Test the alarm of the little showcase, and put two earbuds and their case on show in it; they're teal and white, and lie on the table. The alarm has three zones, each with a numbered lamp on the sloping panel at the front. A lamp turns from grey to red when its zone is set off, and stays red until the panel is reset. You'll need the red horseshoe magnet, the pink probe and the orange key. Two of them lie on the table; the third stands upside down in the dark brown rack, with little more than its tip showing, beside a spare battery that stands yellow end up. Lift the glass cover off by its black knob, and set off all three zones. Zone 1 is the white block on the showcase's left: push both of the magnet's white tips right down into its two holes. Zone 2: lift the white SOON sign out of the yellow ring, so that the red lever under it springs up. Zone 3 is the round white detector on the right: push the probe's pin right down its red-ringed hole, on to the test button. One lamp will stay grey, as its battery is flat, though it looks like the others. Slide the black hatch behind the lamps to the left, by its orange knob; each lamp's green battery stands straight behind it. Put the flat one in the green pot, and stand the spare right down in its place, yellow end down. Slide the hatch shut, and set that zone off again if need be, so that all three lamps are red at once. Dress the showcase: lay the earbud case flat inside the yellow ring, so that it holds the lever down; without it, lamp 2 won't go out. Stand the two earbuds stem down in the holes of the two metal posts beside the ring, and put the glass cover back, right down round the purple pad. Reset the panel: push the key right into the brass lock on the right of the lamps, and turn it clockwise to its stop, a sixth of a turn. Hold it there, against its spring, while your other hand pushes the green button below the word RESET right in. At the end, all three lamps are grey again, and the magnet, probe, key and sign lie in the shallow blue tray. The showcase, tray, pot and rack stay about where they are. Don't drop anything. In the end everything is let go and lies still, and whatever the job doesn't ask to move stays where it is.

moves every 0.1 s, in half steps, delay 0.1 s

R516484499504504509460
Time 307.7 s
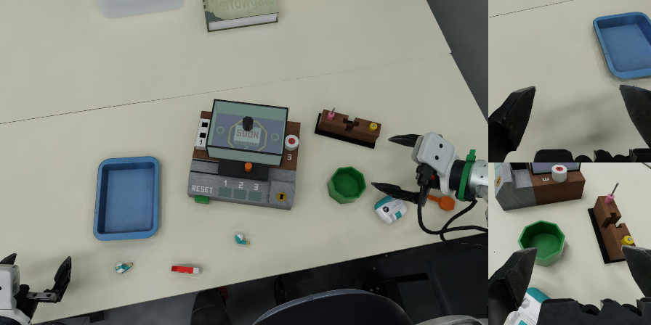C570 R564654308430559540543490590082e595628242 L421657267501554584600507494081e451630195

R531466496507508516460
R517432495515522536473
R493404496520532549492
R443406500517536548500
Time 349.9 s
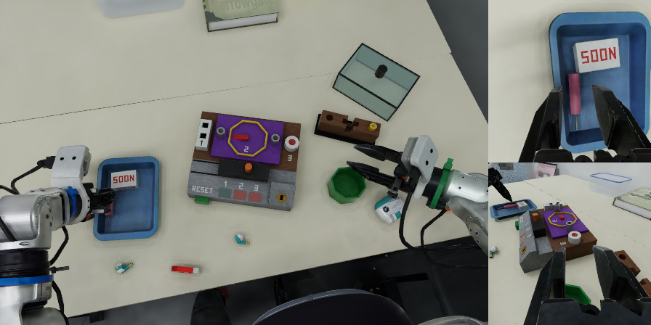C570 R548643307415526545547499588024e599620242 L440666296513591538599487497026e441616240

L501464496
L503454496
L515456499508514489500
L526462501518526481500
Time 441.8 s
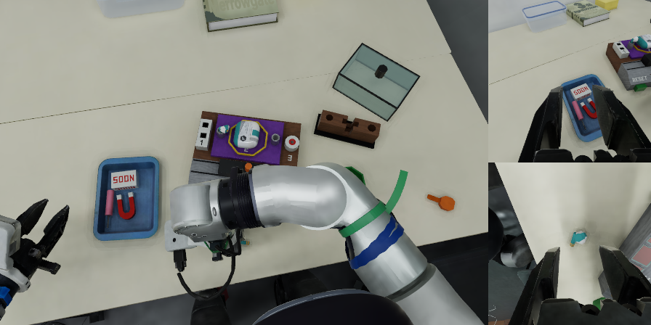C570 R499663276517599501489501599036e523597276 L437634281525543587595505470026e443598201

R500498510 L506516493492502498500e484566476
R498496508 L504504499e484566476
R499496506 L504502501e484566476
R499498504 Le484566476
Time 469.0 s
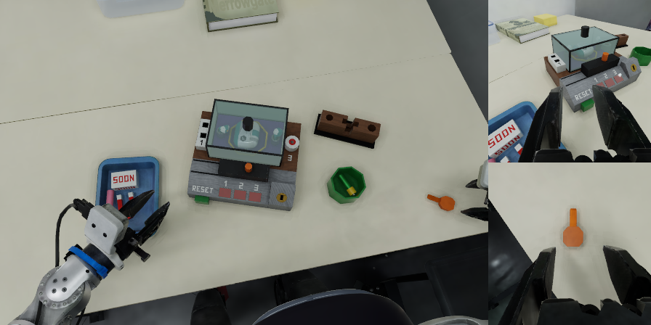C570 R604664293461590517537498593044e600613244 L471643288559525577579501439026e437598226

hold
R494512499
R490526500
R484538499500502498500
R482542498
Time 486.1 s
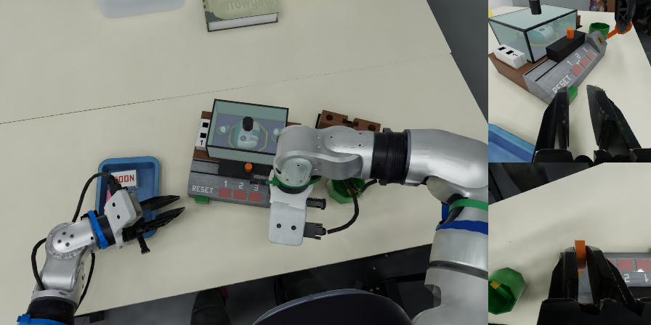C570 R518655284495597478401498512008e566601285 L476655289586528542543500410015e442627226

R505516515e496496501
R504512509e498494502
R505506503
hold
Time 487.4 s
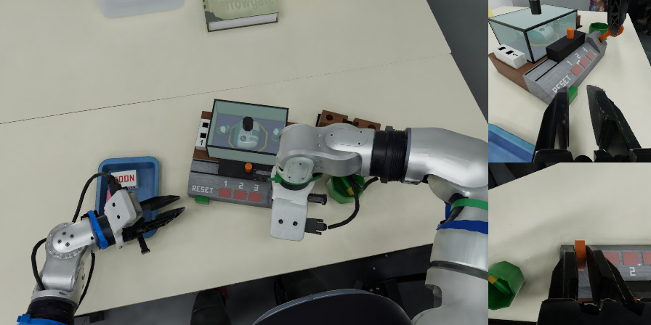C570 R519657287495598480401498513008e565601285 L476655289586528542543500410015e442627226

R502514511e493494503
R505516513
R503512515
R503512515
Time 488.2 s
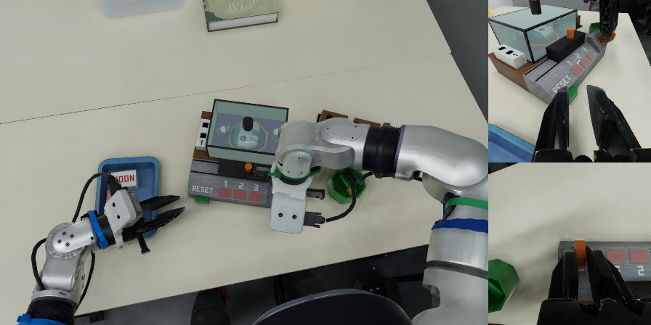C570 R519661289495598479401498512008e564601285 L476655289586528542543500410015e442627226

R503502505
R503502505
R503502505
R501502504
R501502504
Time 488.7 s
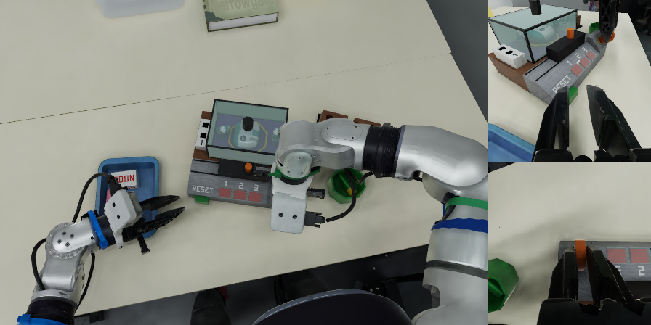C570 R519661289495598479401498512008e564601285 L476655289586528542543500410015e442627226

hold
hold
R499500504504520519493 L504506499497492504485
R497500504506540540493 L507512497492484509485
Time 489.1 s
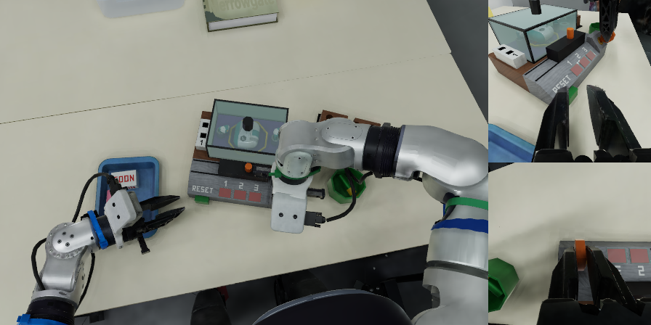C570 R519661289494598479401496512008e566602284 L476655289586528542544500410010e441626225

R495498505511566564493 L516524491487468516495
R493498507513578574493 L523532488482458519500
R494496507514584579493 L529538488481450521500
R494494509514582579493 L530538492482448519500
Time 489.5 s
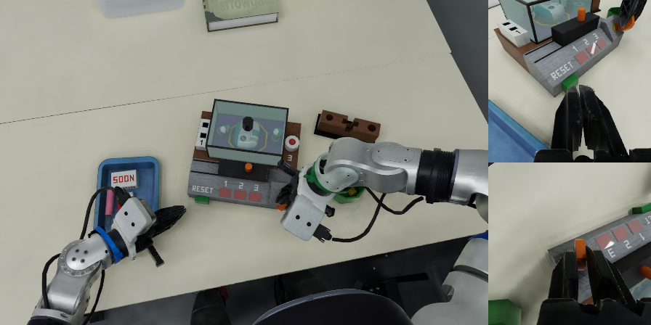C570 R518660290451587495422459547008e581603277 L478660287572540556562498422000e440623220

R498494508511570564493 L525540497484448517500
R500494508510556551493 L520540500485450515500
R503498507506532528493 L514534501487464512500
R503500505504516511493 L513526499489476506500
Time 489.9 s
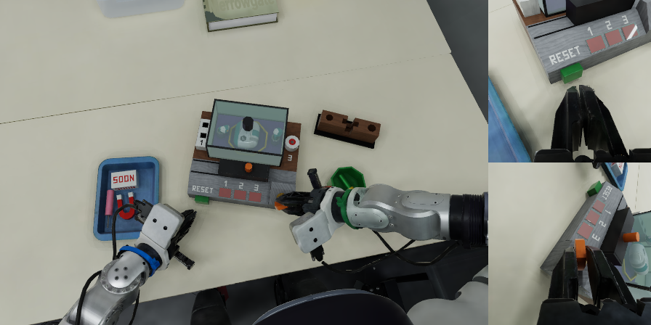C570 R518660291426563523465434566008e590606268 L481667287548553571583499444000e440623217

R505500503502506500493 L506514499495488503500
R505500503 L508504500
R505500503e506506493 L508500500
R505502503e506506493 L511500498
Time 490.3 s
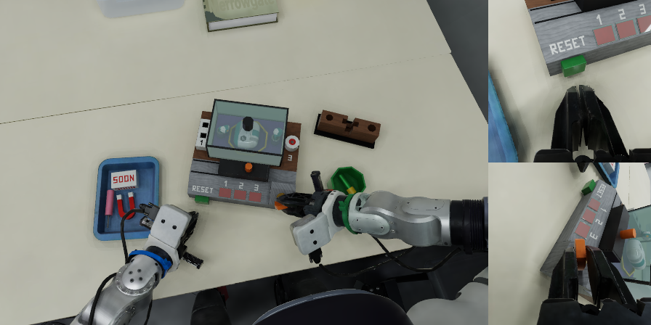C570 R518660291425561526469433567008e590607267 L482669287540556572588500452000e441625218

R503500505 L511500498
R504500503 L506500499
R504500503
R504500503
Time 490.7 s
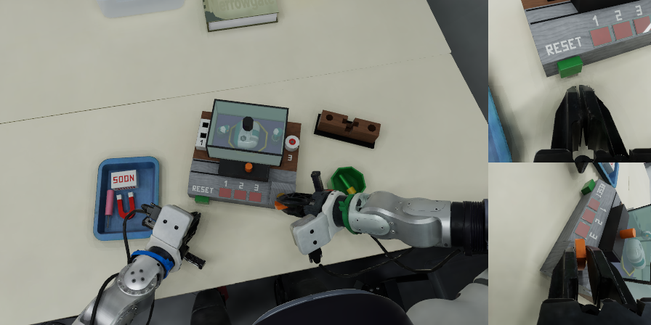C570 R518660291425561526469433567008e591607267 L483669287541556572587499451000e441625218

R504500503
R504500503
R504500503 L502500509497500504500
R504500503 L505500517497498505500
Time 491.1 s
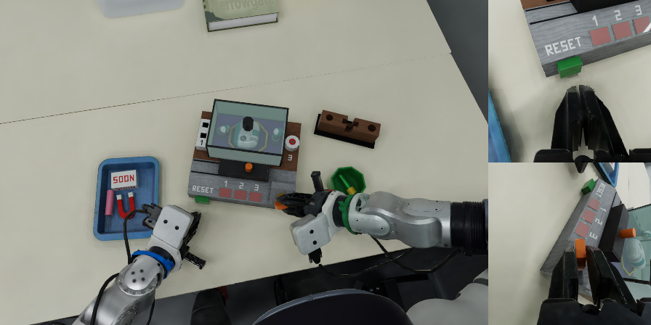C570 R518660291425561527469433567008e591607267 L483669287541556572587500451000e441626218

R504500503 L506500520
L505502517
L501502516
L498502518
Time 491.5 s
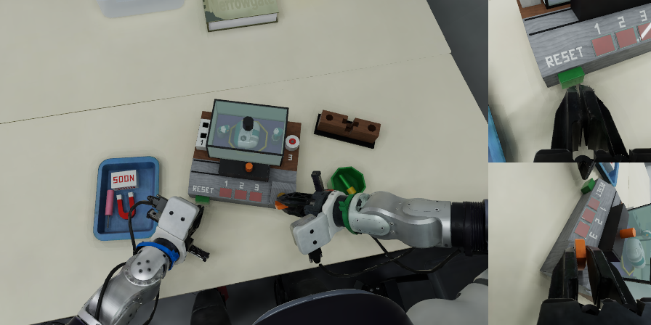C570 R518660291426561527469433567008e591607267 L484669291539557572587502451000e441627221

L499502516
L499500516
L498498512
L498498508
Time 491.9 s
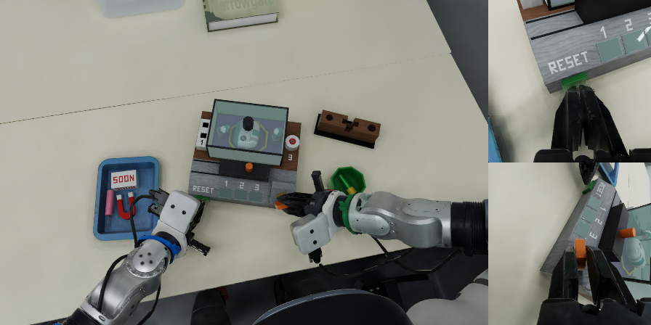C570 R518660291426561527469433567008e591607267 L484669293539558571587501451000e442628223

L499496506
L499496506
L499496506
L499496506
L499496506
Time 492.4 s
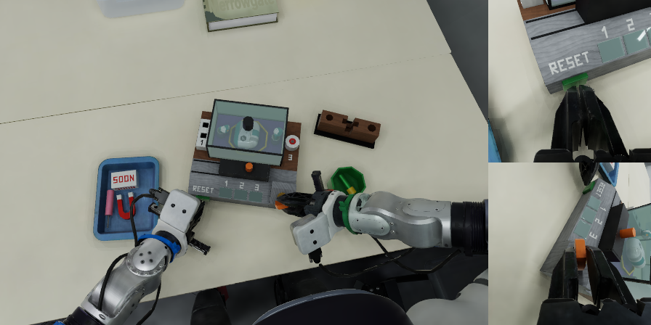C570 R518660291426561527469433567008e591607267 L484670293539559571587501451000e442628224

L499496504
L499496504
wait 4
L498498491
L496498481
R502502500498490489493 L495496473
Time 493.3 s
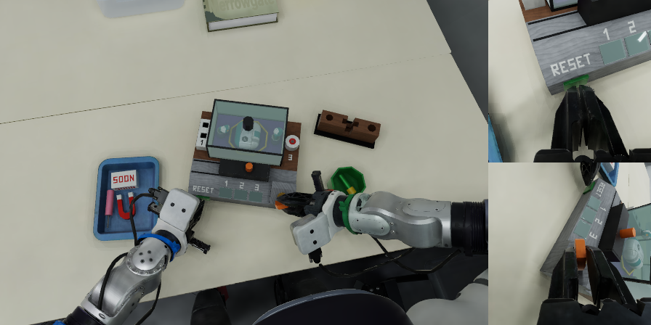C570 R518660291426561527469433567008e591607267 L484669293539558571588501452000e442628224

R504502501496478479493 L496496471
R503504496492452451493 L497494477
R503506495490432431493 L500496480
R506506493487414414493 L501498486
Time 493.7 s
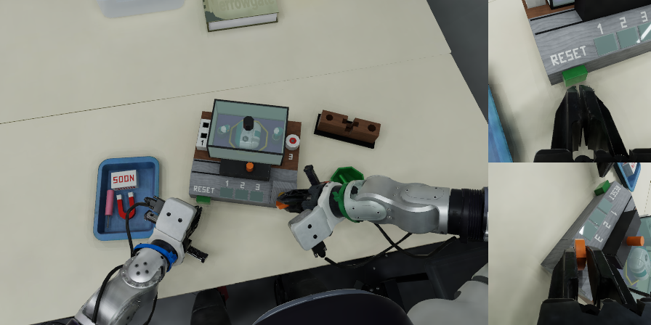C570 R518660291435575512445443561008e587605271 L483668290539557573588502452000e441626220

R507506493486408409493 L500504488
R509504496488418420493 L500508490
R509502498489432434493 L498508489
R505502497491460463493 L498510489
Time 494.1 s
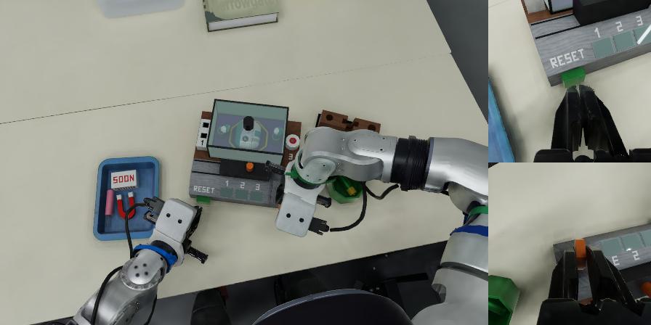C570 R519661290482597484404486523008e572603282 L483667289539556573588502452000e441625220

R502500498495482485493 L498510489
R498500498498494498493 L500506492
L499504494
L501504496
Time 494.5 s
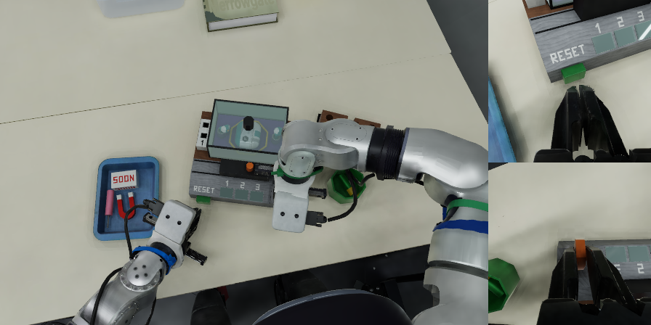C570 R520661290494598480401496513008e565603285 L483667288538557572588501452000e441625219

hold
hold
R497496493 L498492498
R496492489 L495482495
R496482481 L491464492
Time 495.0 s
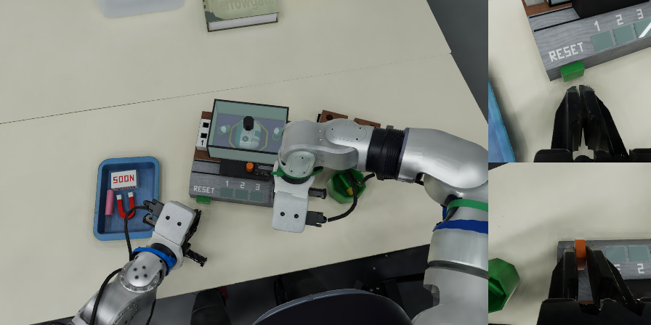C570 R520661290494598480401497513008e565603285 L483667288539558572588501452000e440624219

R495476474 L491452492500496500500
R492470468498494500493 L496436491502484502500
R490468467498494500493 L502426492504472503500
R482458480498496510493 L491410486505460505500
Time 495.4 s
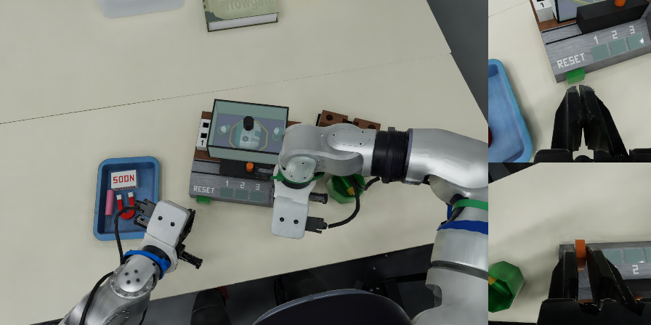C570 R519658287494598482401497515008e566601284 L481659286534558574590503457000e438618218

R471450490497498522493 L479402481507450507500
R438438505500506541493e507478495 L456404477507450507500
R405430513501510555493e498486500 L444416472507452504500
R376440519501518564493 L439440479506462501500e506502450
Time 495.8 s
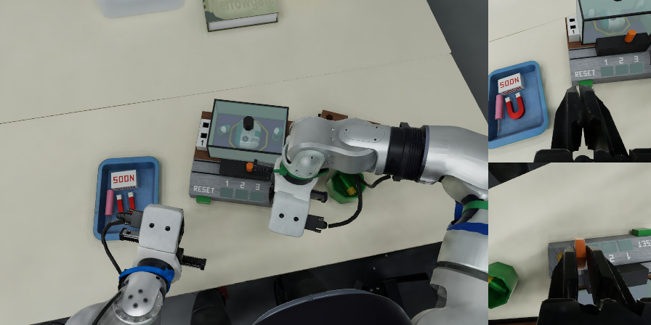C570 R516652288484597483403487519008e569598284 L478645283513557581597508479000e437610217

R362452525499526563493 L453446492512476500500
R353474521500532559493 L443452490511484504500
R353486521500538557493 L426462483507484506500
R357504517501542553493 L402464482508488502500e526510422
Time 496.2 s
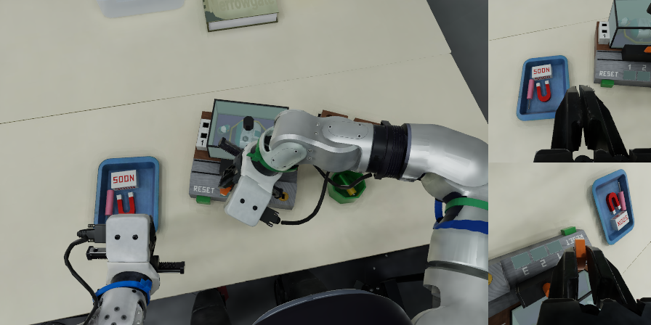C570 R491644293444583492421450536008e562602285 L467638279496557582600508499000e439612207

R361514518504544550493 L379466483508490502500e532518427
R367530513507546544493 L371474481507494504500
R373540510510548541493e402592469 L377480481505498503500
R390552498509544535493e405592454 L384496476500502502500
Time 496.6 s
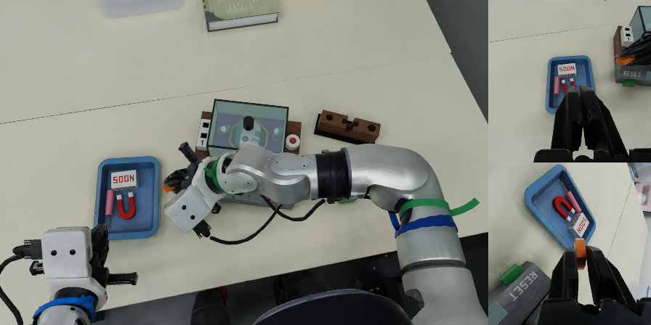C570 R468650295424564512451431553008e549613285 L451634275496554584600505502000e444615195

R406556493510542529493 L387504474496504499500
R436540493510528519493 L383510472496508499500
R457532489508516510493 L381510473496512497500
R476512489505502505493 L386512476496514497500
